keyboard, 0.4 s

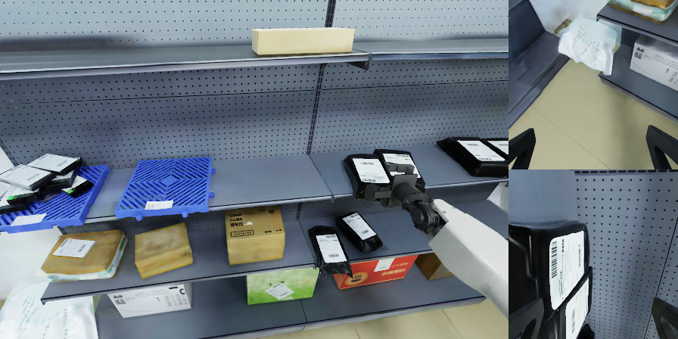R 416 491 623, -6 21 98, -2 -98 20, 89. L -489 750 113, -60 62 51, 72 14 68, 90. Base. Head -44 37. Camera 618, 0 60 80, 100 0 0

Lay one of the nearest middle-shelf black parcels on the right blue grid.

R> d5 f87 s14 i10 j1
